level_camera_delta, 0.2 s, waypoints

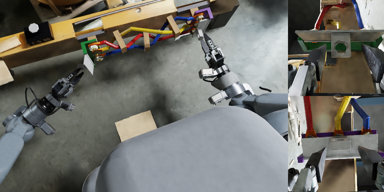R 225 921 383, -44 -1 90, 0 -100 -1, 51. L -237 927 253, 69 0 73, -1 100 0, 52. Camera 1206, 0 98 17, 100 0 0

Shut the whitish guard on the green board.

R508490470492499499499 L520495515502494499498
